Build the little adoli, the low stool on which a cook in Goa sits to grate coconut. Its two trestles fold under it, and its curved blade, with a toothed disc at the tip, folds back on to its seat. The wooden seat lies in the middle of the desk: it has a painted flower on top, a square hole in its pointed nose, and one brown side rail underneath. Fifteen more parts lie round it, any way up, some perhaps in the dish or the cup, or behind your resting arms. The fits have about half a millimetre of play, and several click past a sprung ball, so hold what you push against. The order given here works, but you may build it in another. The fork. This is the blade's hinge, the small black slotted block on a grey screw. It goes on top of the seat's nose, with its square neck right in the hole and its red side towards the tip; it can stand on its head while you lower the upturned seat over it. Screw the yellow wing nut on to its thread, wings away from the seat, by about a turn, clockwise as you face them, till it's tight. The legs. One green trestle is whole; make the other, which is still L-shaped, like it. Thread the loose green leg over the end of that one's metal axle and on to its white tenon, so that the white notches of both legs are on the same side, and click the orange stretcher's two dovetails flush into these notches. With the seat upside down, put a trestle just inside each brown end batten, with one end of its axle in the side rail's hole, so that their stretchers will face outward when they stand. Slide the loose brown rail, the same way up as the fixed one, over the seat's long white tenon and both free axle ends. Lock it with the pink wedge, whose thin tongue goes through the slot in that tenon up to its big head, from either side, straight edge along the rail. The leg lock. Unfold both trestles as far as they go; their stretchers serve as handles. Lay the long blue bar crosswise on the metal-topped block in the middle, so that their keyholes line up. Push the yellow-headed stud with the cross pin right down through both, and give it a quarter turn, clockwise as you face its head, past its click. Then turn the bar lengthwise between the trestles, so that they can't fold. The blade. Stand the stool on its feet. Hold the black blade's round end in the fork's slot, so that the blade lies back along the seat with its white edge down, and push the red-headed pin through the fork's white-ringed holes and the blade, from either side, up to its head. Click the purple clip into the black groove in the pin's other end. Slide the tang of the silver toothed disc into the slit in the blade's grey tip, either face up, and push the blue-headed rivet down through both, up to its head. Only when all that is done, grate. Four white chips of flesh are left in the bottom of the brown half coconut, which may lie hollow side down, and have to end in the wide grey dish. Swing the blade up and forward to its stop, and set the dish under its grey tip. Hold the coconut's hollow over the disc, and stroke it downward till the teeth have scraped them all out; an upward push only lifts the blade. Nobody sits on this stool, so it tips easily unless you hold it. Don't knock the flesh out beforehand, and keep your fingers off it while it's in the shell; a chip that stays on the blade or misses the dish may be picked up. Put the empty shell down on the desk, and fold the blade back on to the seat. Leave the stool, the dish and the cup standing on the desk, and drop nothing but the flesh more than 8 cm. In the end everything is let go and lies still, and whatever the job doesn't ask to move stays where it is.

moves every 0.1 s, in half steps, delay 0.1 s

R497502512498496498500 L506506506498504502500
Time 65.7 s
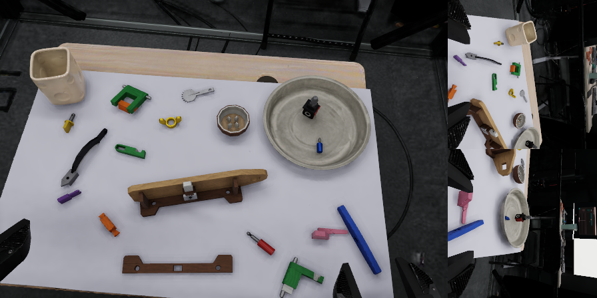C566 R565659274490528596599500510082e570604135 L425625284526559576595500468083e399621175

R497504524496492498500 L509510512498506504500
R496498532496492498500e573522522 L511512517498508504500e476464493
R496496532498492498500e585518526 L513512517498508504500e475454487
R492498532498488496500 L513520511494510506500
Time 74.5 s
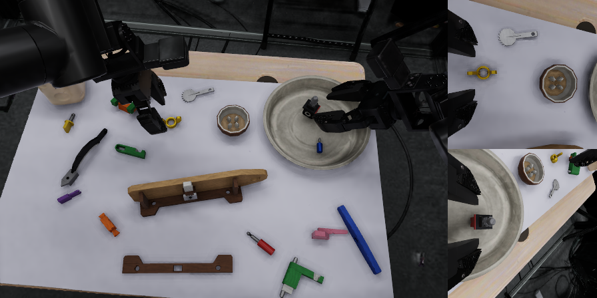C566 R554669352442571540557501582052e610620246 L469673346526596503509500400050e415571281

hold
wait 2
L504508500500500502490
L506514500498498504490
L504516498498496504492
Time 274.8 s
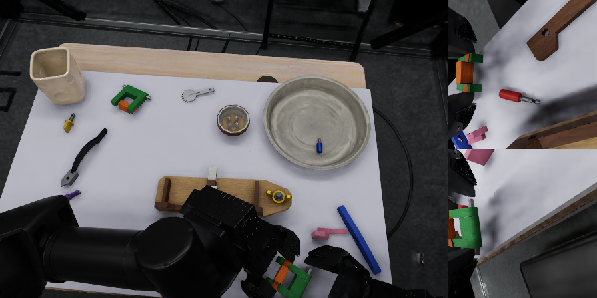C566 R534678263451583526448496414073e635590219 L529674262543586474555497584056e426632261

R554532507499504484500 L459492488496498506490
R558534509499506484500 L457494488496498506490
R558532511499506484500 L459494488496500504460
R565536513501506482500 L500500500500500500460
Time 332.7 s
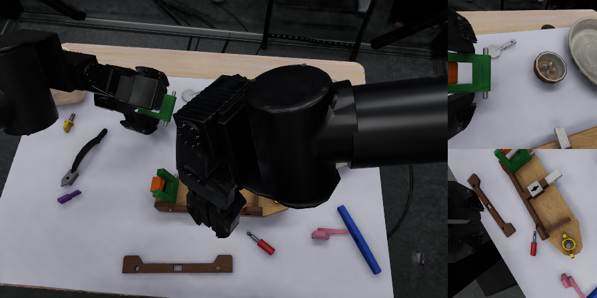C566 R497644280496596474582488443005e579560277 L470667348542587526469541414055e396580267

L516488491514534503490
L506494496510520502490
L506494496510518502490
L510492495512524503490
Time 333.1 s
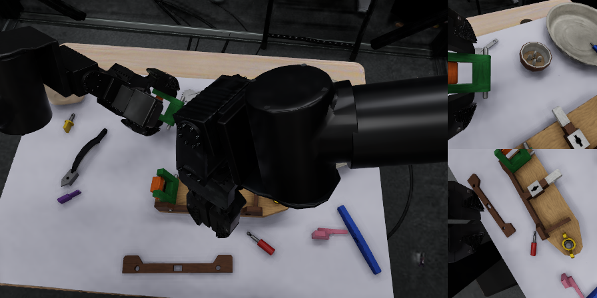C566 R497644280496596474582488443005e579560277 L473666346545586525454546424055e395580267

L510492495510522501490
L508492496510518501490
L508492496510518501490
L508492496510518501490e498510498
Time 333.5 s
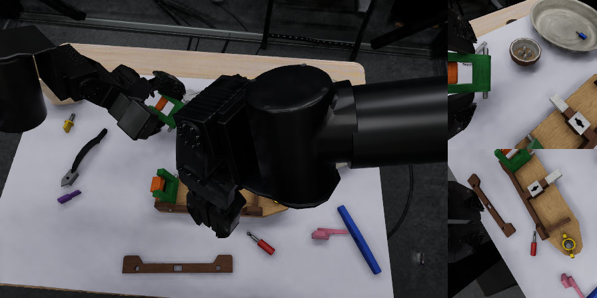C566 R497644280496596474582488443005e579560277 L475665344548585524442551436055e395580267

L506494498510514502490e498510498
L508494498508512500490
L510492497508514498490
L508492500508512500490
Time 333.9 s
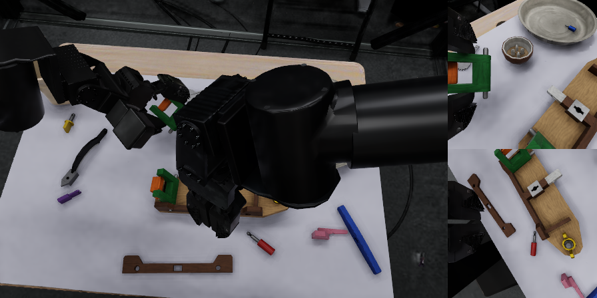C566 R497644280496596474582488443005e579560277 L477664343550583523434554448055e395581266

L506494500508510500490
L508492500506510500490
L506492498506510500490
L504494502504506500490
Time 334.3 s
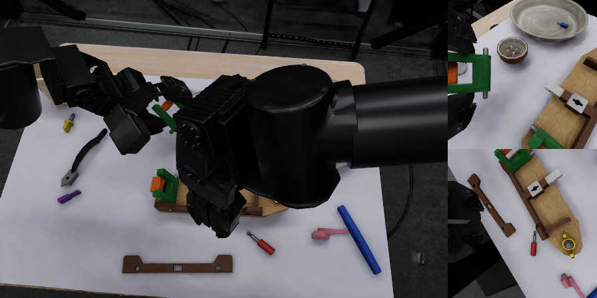C566 R497644280496596474582488443005e579560277 L478663342551583523431556454055e395581267

L504496500504506500490
L506496500506508500490
L508494498508510500490
L508494498506510500490
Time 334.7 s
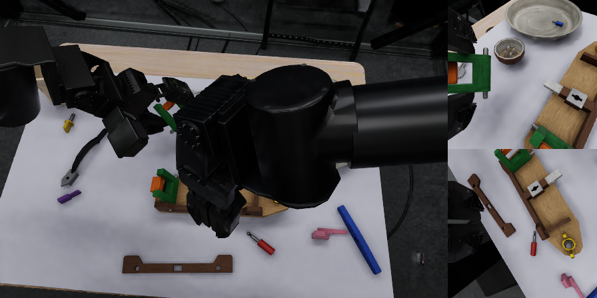C566 R497644280496596474582488443005e579560277 L479663342552582523428557460055e395580267

L508494498506510500490
L508494500506510500490
L506494498506510500490
L504496500504506500490
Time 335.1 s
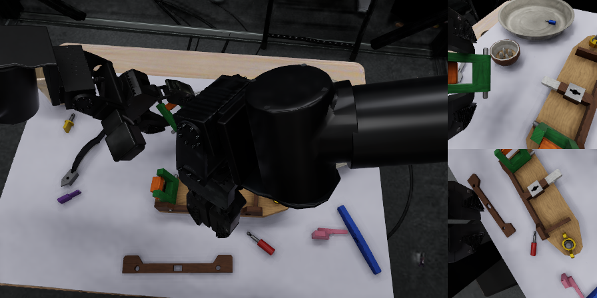C566 R497644280496596474582488443005e579560277 L480662341554581522425558468055e396580267

hold
L500498504
L502498504
L502498502
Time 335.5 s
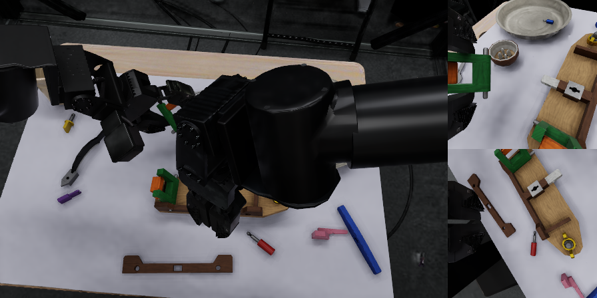C566 R497644280496596474582488443005e579560277 L481662341554581522425558469055e396580267

hold
hold
hold
L500498504
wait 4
L508494494508514500490
L517490489516528501490
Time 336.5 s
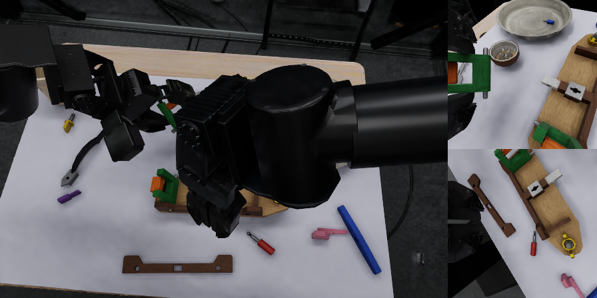C566 R497644280496596474582488443005e579560277 L481661341554581522424559472055e396580267

L521488487520532501490
L521488489520534501490
L523486489520534501490
L521486489520534501490
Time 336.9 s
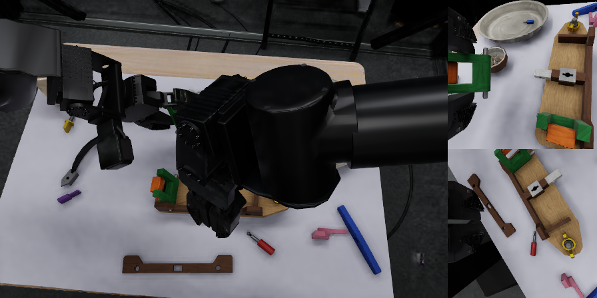C566 R497644280496596474582488443005e579560277 L485660338559578520420560499055e397579269

L521486487520534499490
L521486489520534499490
L523486489522532499490
L523486489522532497490e502510502
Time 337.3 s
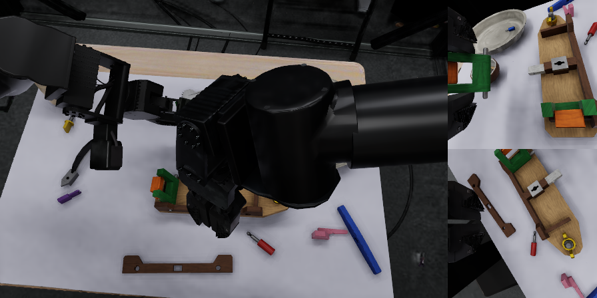C566 R497644280496596474582488443005e579560277 L489658335564575516424559527055e399578270

L523488485520534495490e502512502
L521488487520534495490
L521488487522534497490
L525488485522534497490
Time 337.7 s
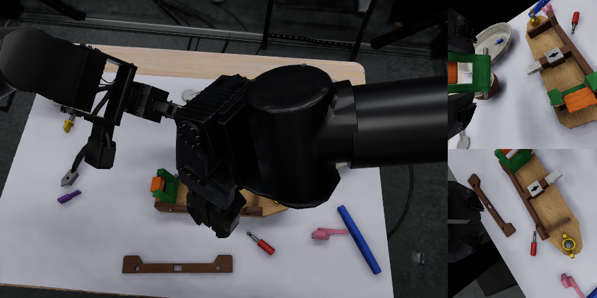C566 R497644280496596474582488443005e579560277 L493655333569571511435554553055e400579271

L525486487522532497490
L525486487522532497490
L525486487522534495490
L523486487520534495490
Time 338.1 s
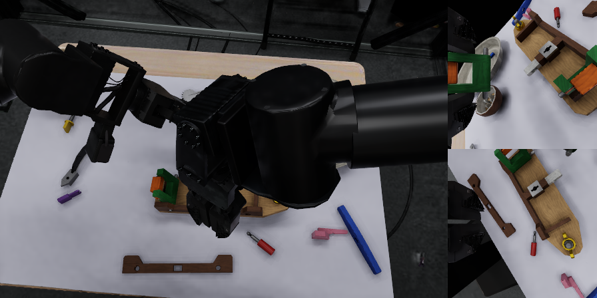C566 R497644280496596474582488443005e579560277 L498653329573568504455544578055e400578271

L521488487520534495490
L523490485520534495490
L523492485520532495490
L523490485518534493490e504514504
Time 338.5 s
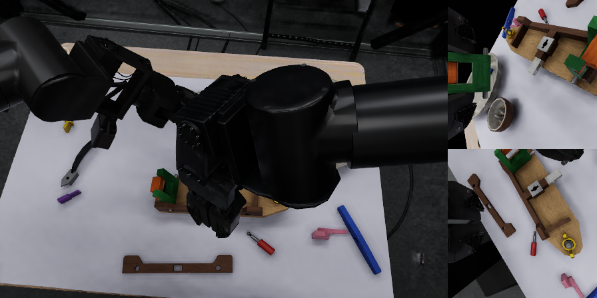C566 R497644280496596474582488443005e579560277 L502651327575565495477533592055e402578272

L521490483518534491490e506518504
L523490487518532491490
L514494493510520495490
L512496495508518496490
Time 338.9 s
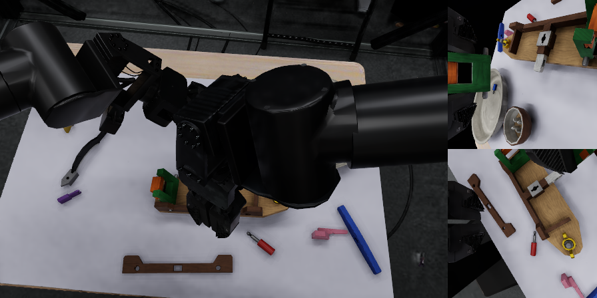C566 R497644280496596474582488443005e579560277 L506649324577563487498523597055e403580273

L512496491512522495490
L514496491512520495490
L510498491510518497490
L510496493510520497490
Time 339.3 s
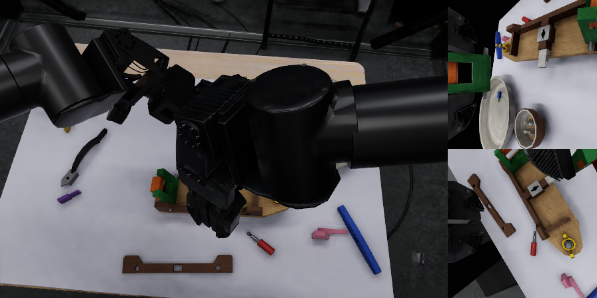C566 R497644280496596474582488443005e579560277 L508647323576562481512515598055e405581275

L512496493508518494490
L510498495508514496490
L508498494508514496490
L508496494506514496490
